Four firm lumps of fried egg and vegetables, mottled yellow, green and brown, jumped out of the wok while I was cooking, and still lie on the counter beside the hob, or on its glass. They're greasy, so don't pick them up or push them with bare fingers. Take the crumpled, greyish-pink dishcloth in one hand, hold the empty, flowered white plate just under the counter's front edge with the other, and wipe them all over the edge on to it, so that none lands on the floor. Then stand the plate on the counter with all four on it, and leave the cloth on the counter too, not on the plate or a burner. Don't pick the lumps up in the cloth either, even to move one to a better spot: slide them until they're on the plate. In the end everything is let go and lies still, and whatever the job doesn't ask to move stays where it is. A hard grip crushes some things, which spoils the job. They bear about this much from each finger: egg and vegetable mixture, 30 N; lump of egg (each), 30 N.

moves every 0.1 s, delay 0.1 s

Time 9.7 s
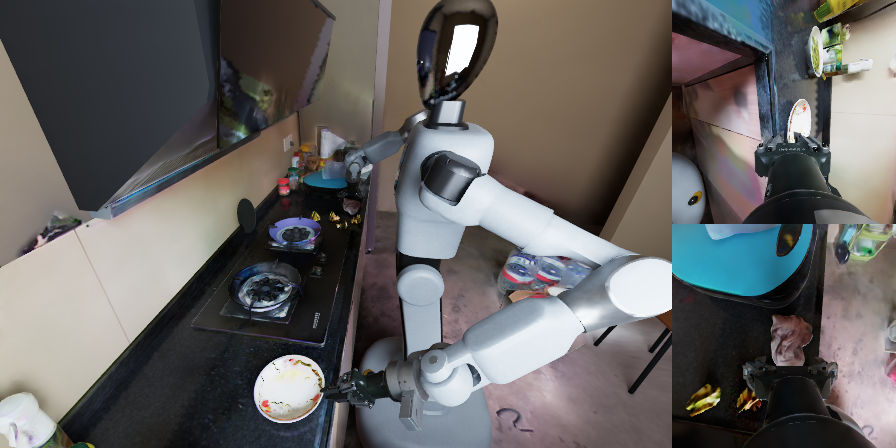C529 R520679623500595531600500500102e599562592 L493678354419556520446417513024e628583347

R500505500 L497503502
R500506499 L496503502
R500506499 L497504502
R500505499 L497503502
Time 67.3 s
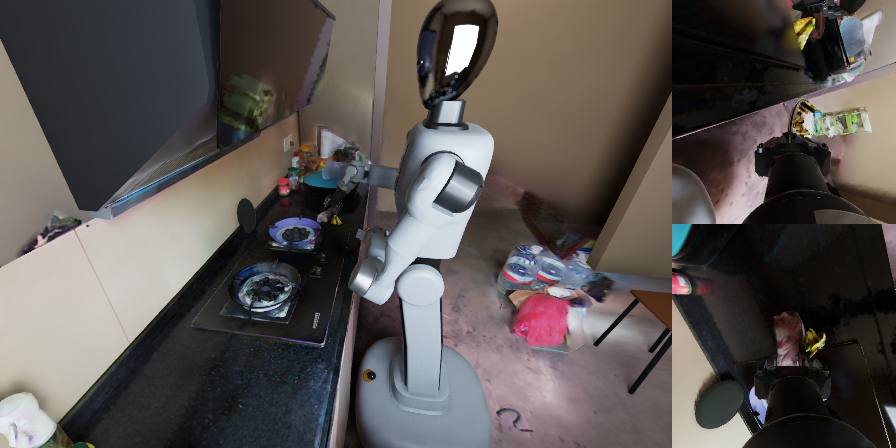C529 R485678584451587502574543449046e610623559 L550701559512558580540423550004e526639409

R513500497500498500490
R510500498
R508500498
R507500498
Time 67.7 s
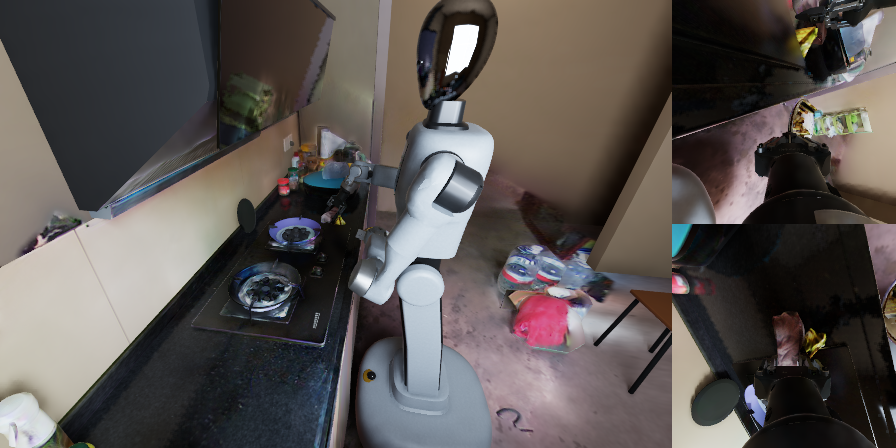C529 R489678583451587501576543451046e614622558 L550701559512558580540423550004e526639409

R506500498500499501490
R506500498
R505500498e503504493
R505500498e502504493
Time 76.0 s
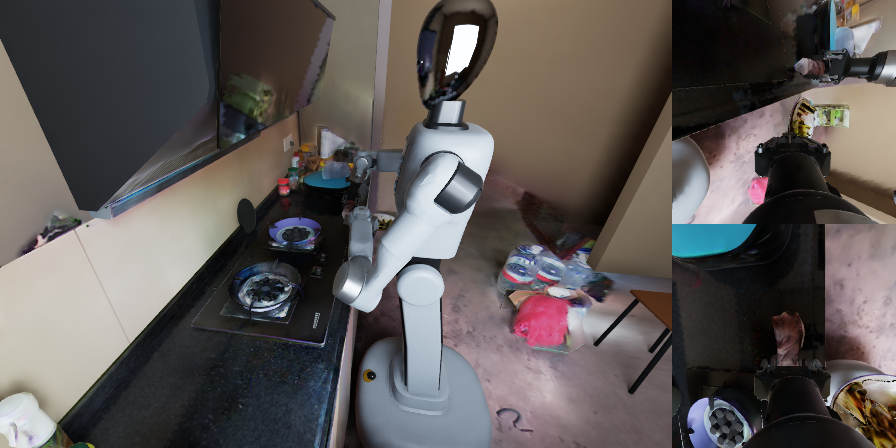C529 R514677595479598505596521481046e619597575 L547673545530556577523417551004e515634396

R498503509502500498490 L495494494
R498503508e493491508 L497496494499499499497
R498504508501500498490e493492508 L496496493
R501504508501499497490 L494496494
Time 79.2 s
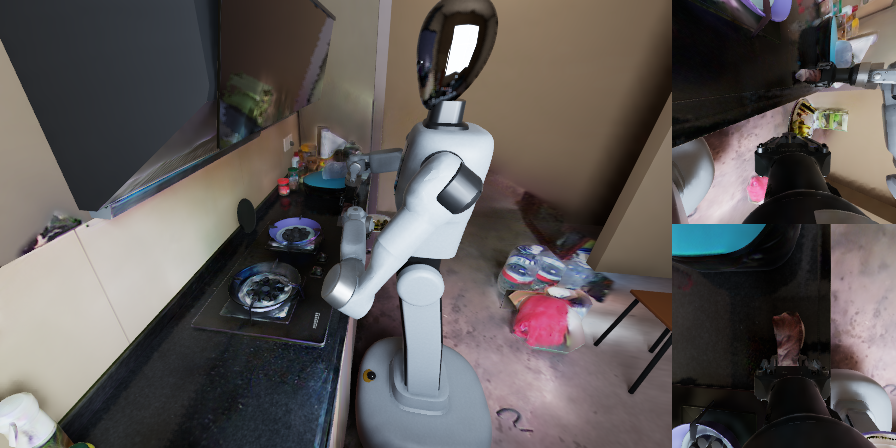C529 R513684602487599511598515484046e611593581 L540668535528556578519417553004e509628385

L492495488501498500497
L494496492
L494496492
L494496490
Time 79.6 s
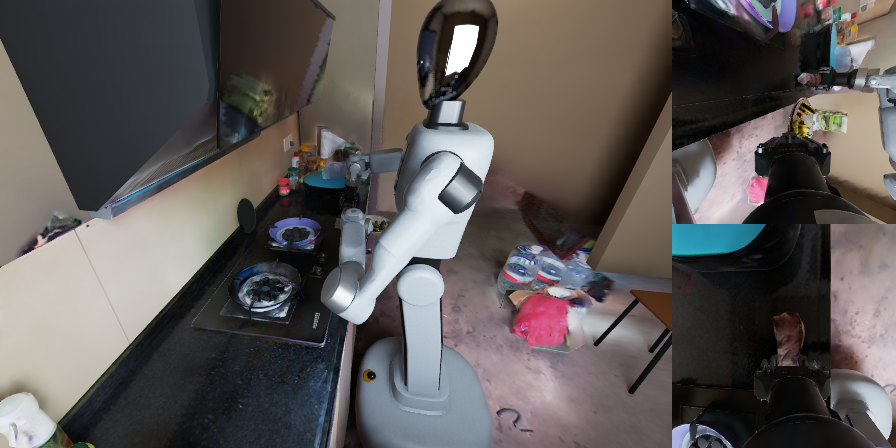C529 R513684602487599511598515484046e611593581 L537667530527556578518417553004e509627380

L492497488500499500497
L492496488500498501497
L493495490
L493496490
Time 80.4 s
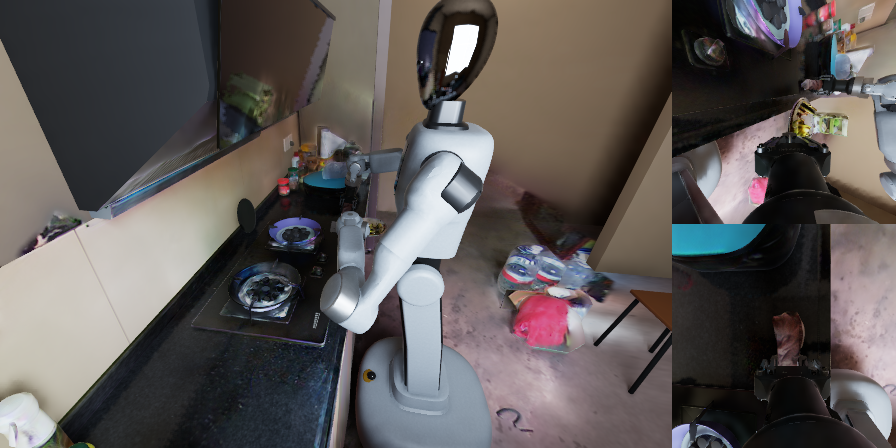C529 R513684602487599511598514484046e611593581 L532666521524557579517418554004e509624370

L493496490501499500497
L493496489501498500497
L493497487
L493497487500498500497
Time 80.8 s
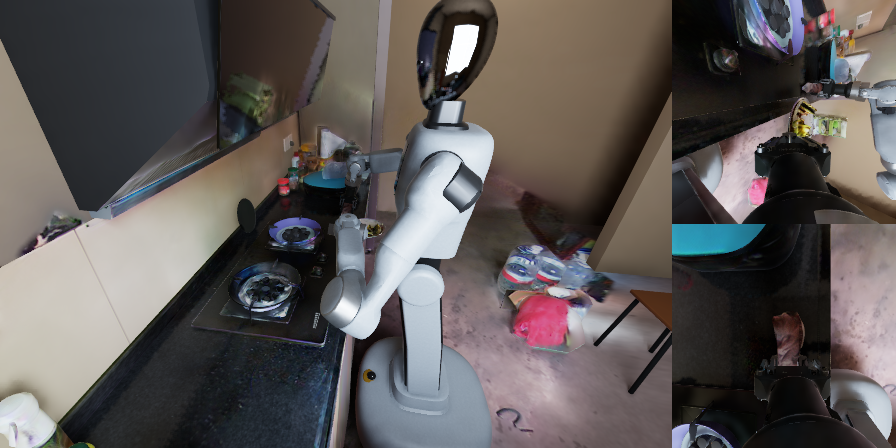C529 R513684602487599511598514484046e611593581 L528665516523556579515417554004e510621364

L493497489
L494497490
L495497488501498500497
L494498487
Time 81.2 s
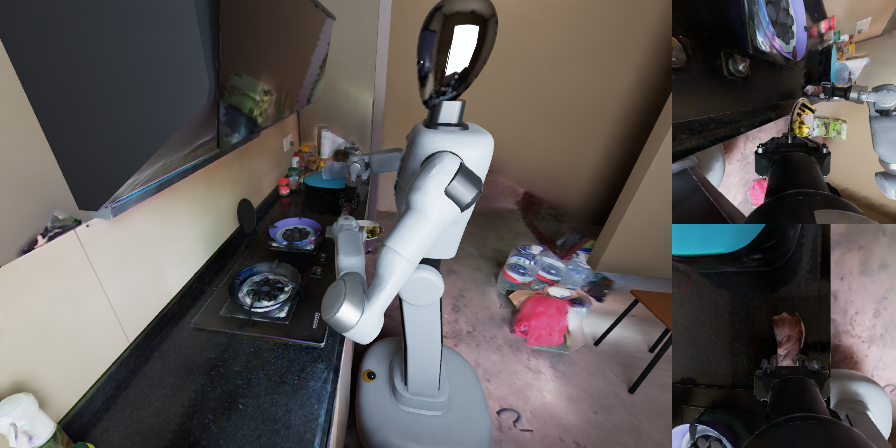C529 R513684602487599511598514484046e611593581 L526665511521556580514417554004e511619359

L494498487500498500497
L494498489
L495497489500498500497
L495498488
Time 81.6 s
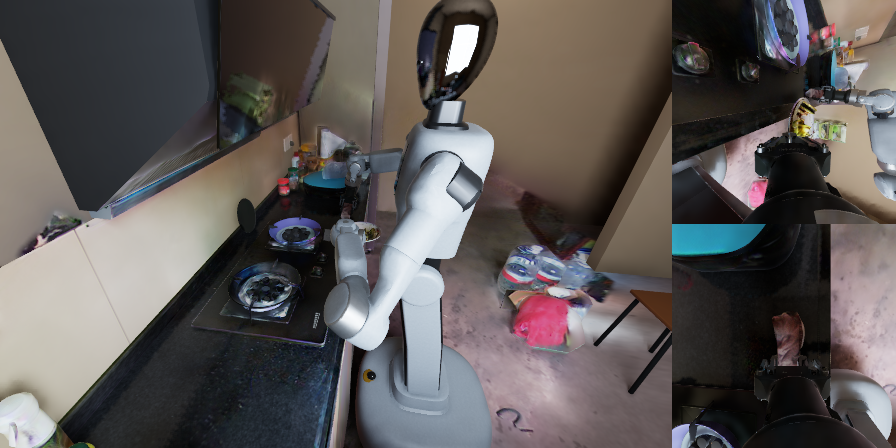C529 R513684602487599511598514484046e611593581 L523664506519557580513417555004e512617354

L495498487501498500497
L494498487
L495499488500498500497
L495498488
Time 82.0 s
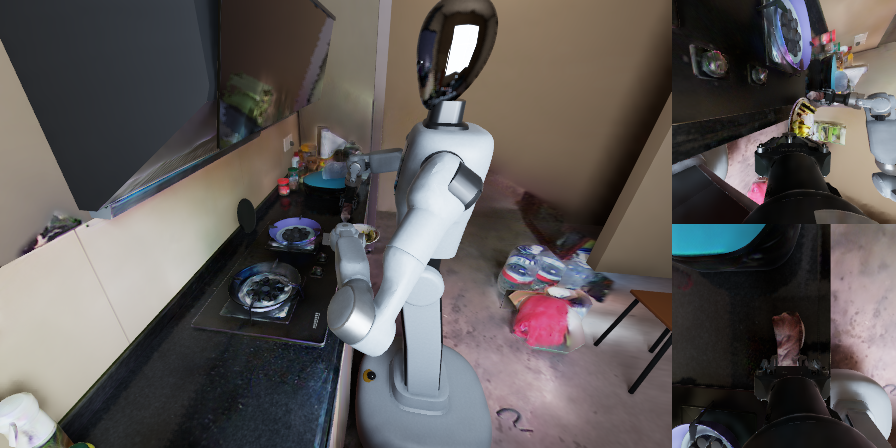C529 R513684602487599511598514484046e611593581 L521664501517556581512417555004e515614348

L495498488500498500497
L494499487
L494498487500498500497
L495498488
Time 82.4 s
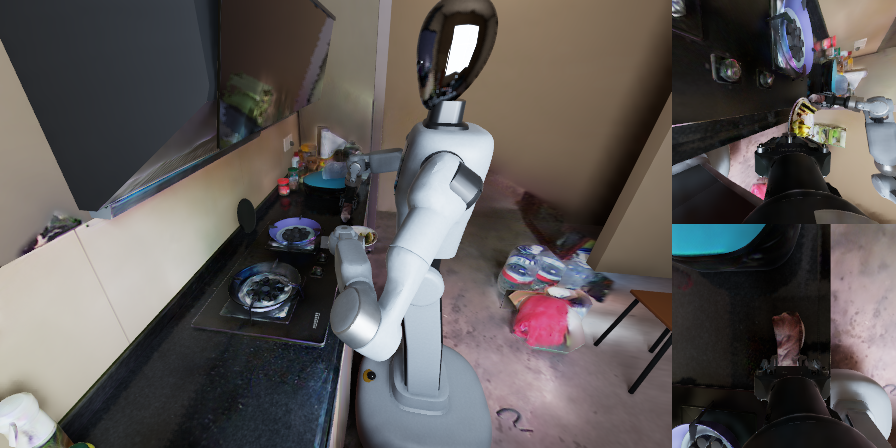C529 R513684602487599511598514484046e611593581 L519664495515557581510418556004e516611343

L496498488501498500497
L495498488501498500497
L495500486500498500497
L494499487500498500497
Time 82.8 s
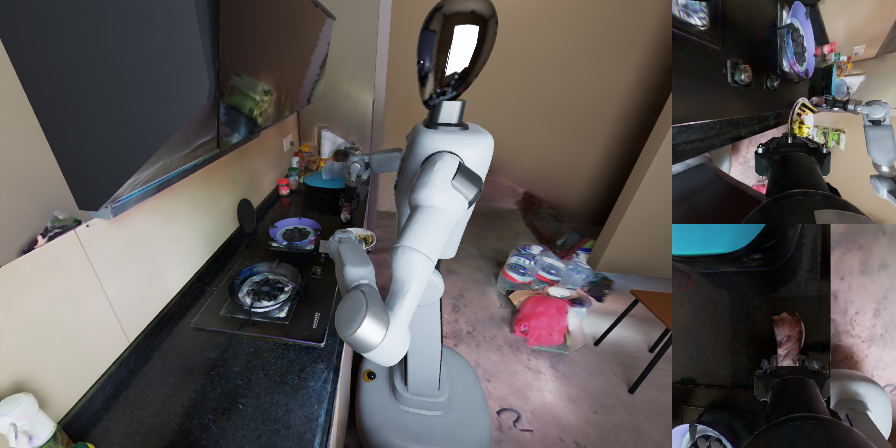C529 R513684602487599511598514484046e611593581 L517664491513556582509417555004e519608339

L495499488
L495499488500498500497
L495498487
L495499487500498500497
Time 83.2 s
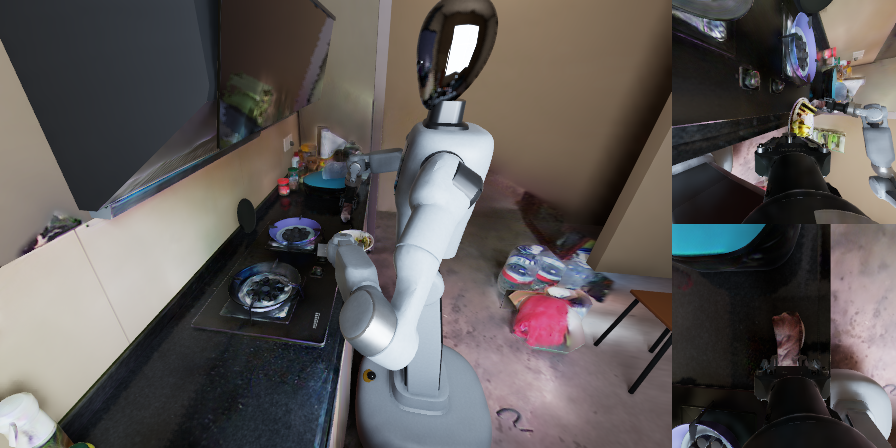C529 R513684602487599511598514484046e611593581 L515664485511556582507417556004e521604334

L494499487500498500497
L495499488500498500497
L495499488500498500497
L495498487500498500497
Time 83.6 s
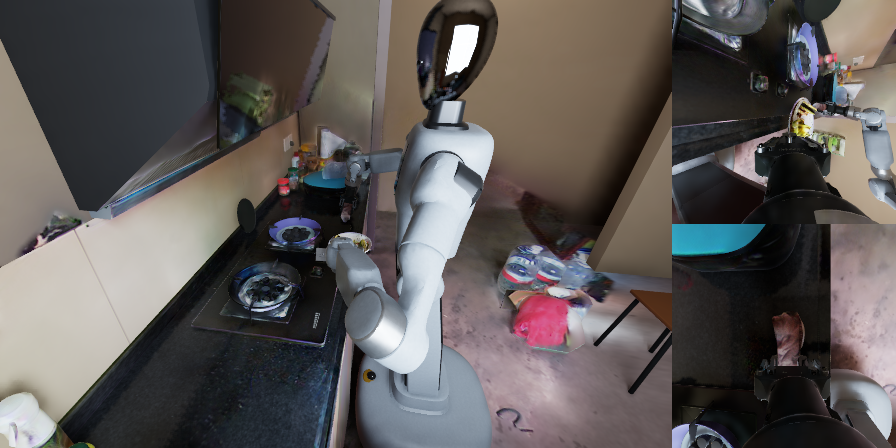C529 R513684602487599511598514484046e611593581 L512664480508556582505417556004e524599330

L495499486500498500497
L495499486500498501497
L496499488500498501497
L497499488500498500497
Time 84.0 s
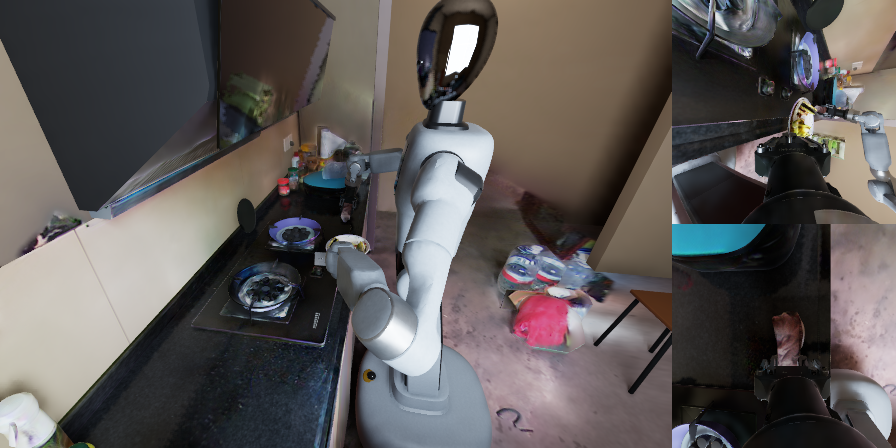C529 R513684602487599511598514484046e611593581 L511663475506556582504417556004e526596327

L496500487500497500497
L495500486
L496500486500497500497
L496499487
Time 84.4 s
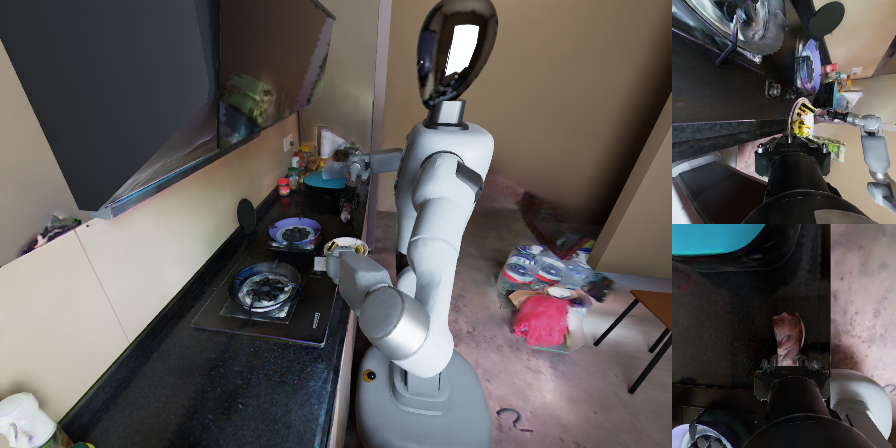C529 R513684602487599511598514484046e611593581 L509664470503556583502417556004e529591324

L497500487500498500497
L496500487500498500497
L496501485500497500497
L496500485500497501497
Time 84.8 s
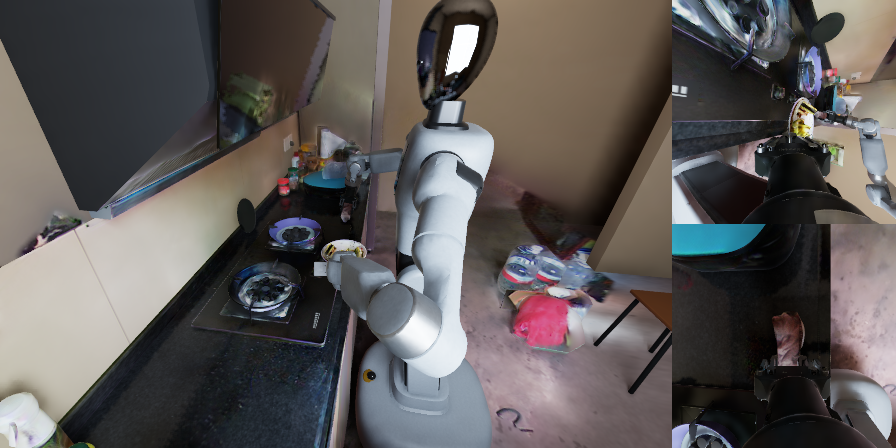C529 R513684602487599511598514484046e611593581 L508663464500556583500417556004e532586320

L497500487
L497500488500498500497
L497500487500497500497
L497501485499497500497
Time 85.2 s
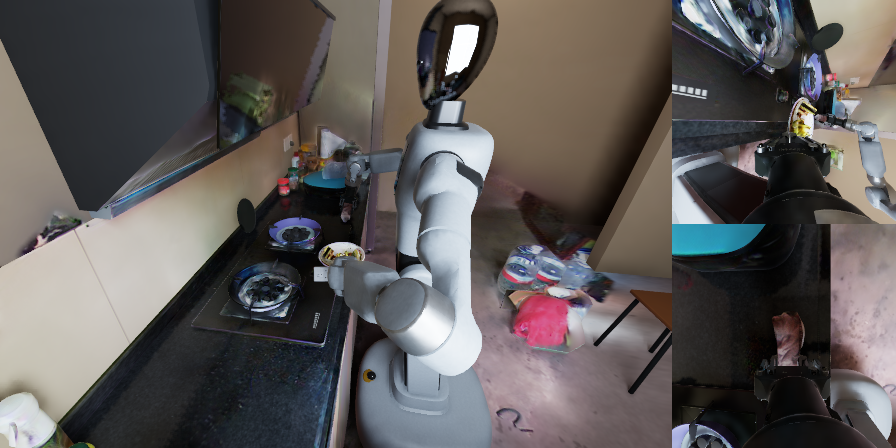C529 R513684602487599511598514484046e611593581 L506663459498556583499417556004e534581318

L497501485500497500497
L498501487
L498502486499498500497
L497502485499497500497
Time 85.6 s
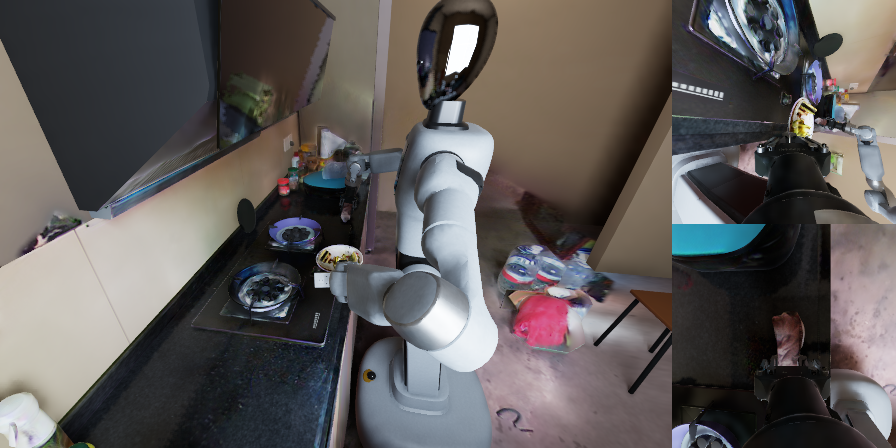C529 R513684602487599511598514484046e611593581 L505663453494556583496417556004e537576316

L497502484500497500497
L498501485500497500497
L497503486
L497502486499498500497
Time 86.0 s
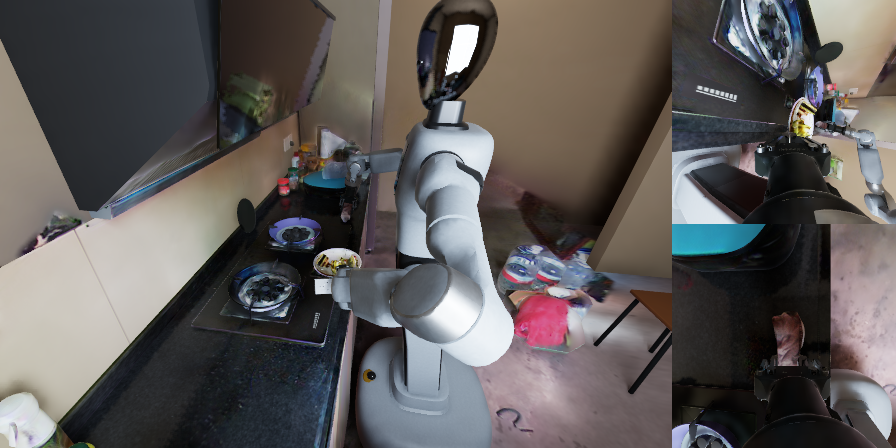C529 R513684602487599511598514484046e611593581 L503663447490556583494417555004e540571314

L497502485500497499497
L497503483499497499497
L496503484499497500497
L496502486
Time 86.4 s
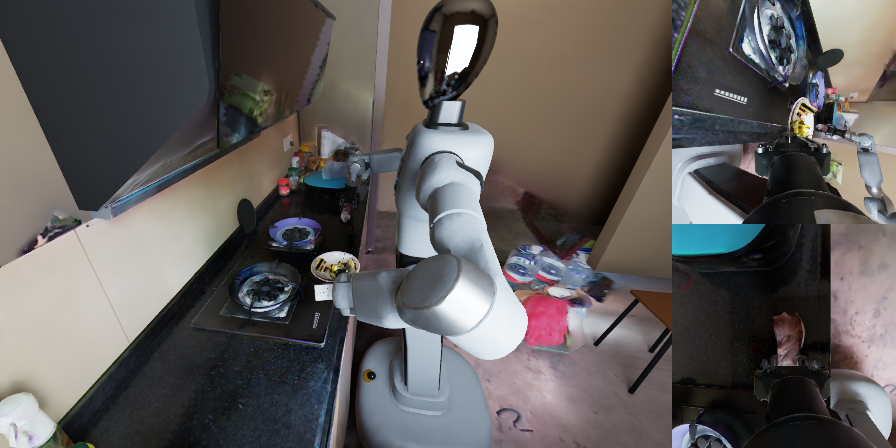C529 R513684602487599511598514484046e611593581 L502663443488556582492417555004e542567314

L497502485500498500497
L497503484500497500497
L497504483499497500497
L496503483499497500497
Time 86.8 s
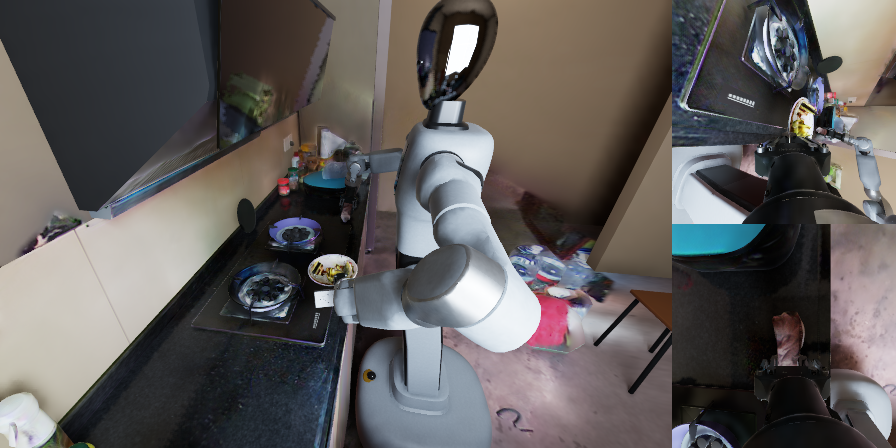C529 R513684602487599511598514484046e611593581 L501663437485555582490417554004e543562313

L496502485
L497503485499497500497
L497502484499497500497
L497502483499497499497
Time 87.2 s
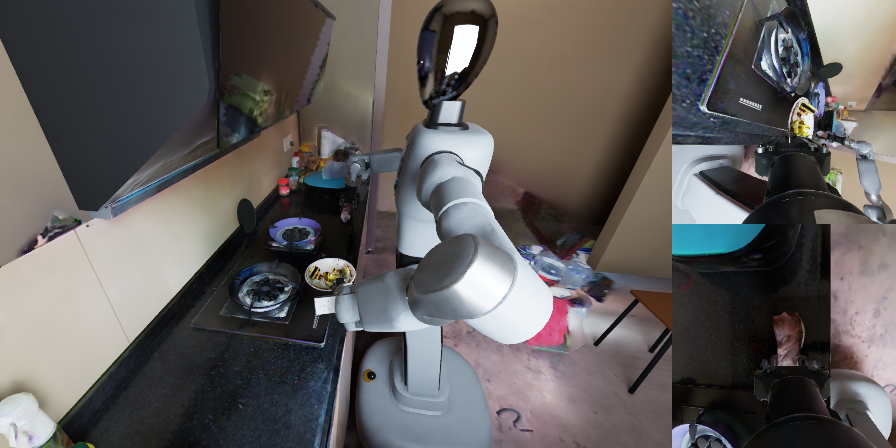C529 R513684602487599511598514484046e611593581 L499663431482556581488417554004e545558313

L496502484500497499497
L497503485
L497503485499498500497
L497503484499497500497
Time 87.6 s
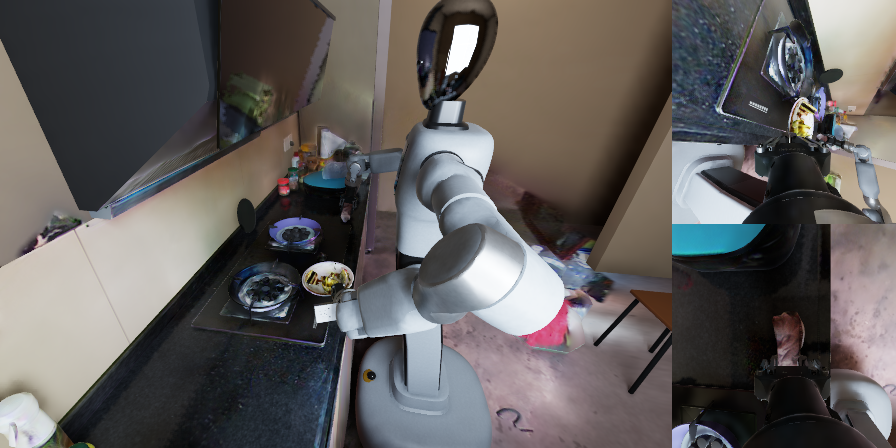C529 R513684602487599511598514484046e611593581 L498664426479555581486417554004e546554312

L497503483499497500497
L496503482499497500497
L496502484
L496502485499497500497
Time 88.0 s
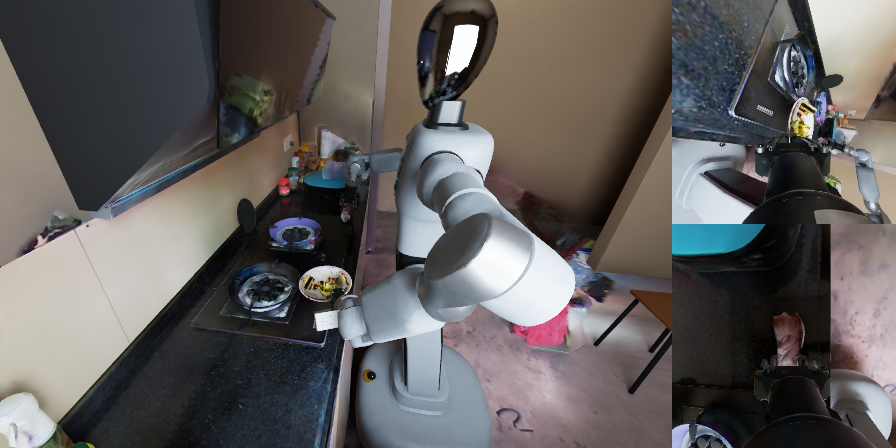C529 R513684602487599511598514484046e611593581 L497664420476556580484417553004e548551312

L497502484500497500497
L497503483500497500497
L497504482499497500497
L496503484499497500497
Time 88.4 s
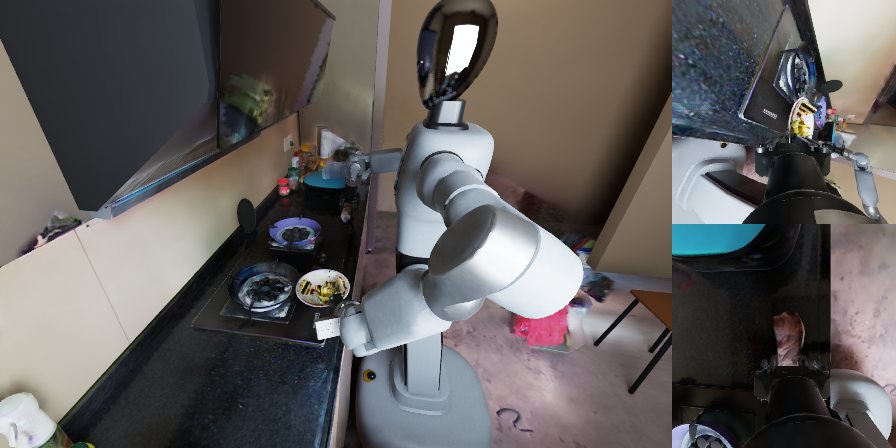C529 R513684602487599511598514484046e611593581 L496664415474555579483417552004e548549313

L496503484499497500497
L497503483499497500497
L497504482499497499497
L497504482499497499497
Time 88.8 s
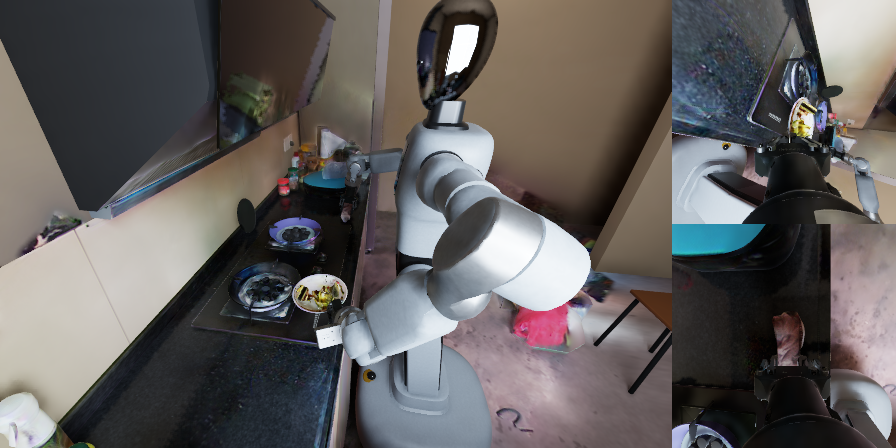C529 R513684602487599511598514484046e611593581 L494664409470555578480417552004e549546313

L497503484
L498504484499498500497
L497504484499497500497
L497505482499496500497
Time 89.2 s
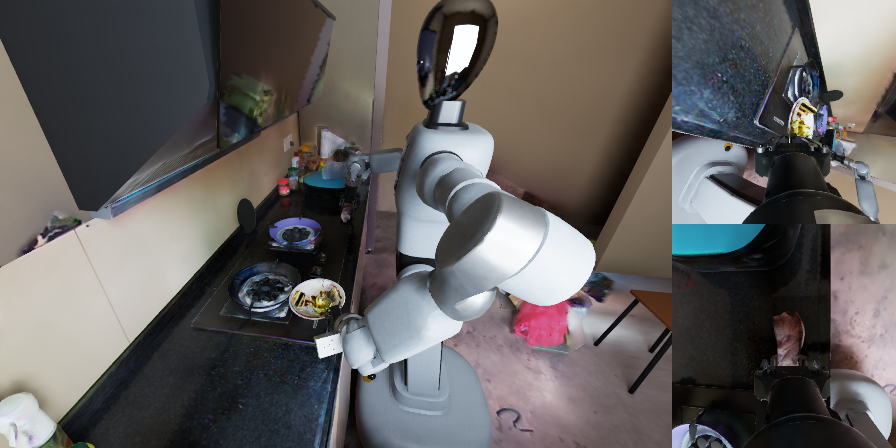C529 R513684602487599511598514484046e611593581 L493665404468556577478417551004e550545313

L497504482500497500497
L498504483499498500497
L498504483499497500497
L498504483499497500497
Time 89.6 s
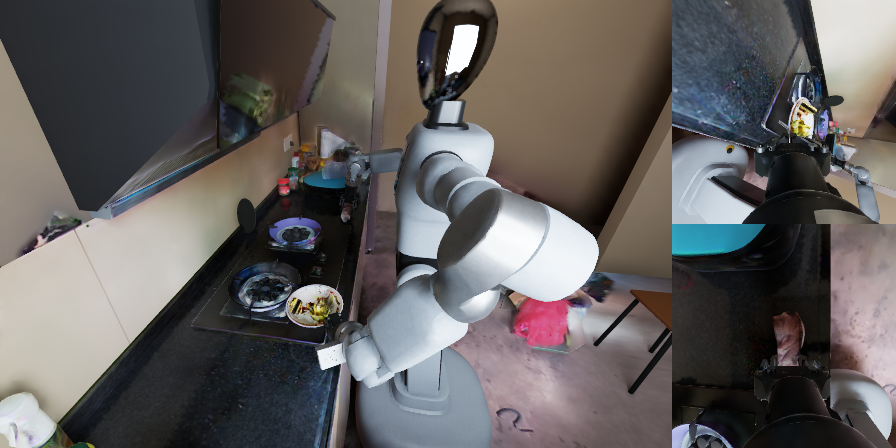C529 R513684602487599511598514484046e611593581 L492666399465556576477417551004e550544313

L497505482499497500497
L497504482499497500497
L498504483
L497504483499497500497
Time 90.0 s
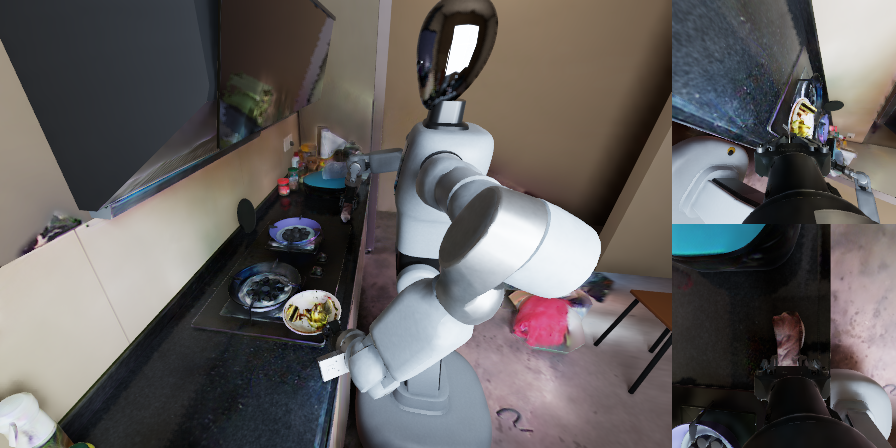C529 R513684602487599511598514484046e611593581 L491667393462555574475417549004e550543313

L497504483499497500497
L498504482499497500497
L498504481499497500497
L498504483
